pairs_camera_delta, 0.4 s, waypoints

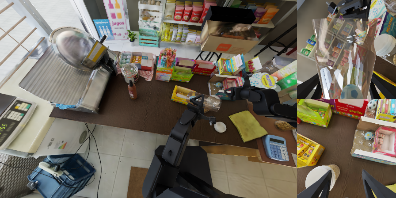R 485 -47 622, -8 -20 98, 99 -10 6, 53. L 293 10 573, 66 -69 31, 37 65 66, 71. Camera 755, 2 -43 -90

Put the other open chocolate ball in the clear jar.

R: position x=+60 y=-75 z=+125 rotation rx=-6.4 ry=+21.6 rz=+15.2 grip=+1 | L: position x=+0 y=+0 z=+0 rotation rx=+0.1 ry=+0.0 rz=-0.1 grip=-41
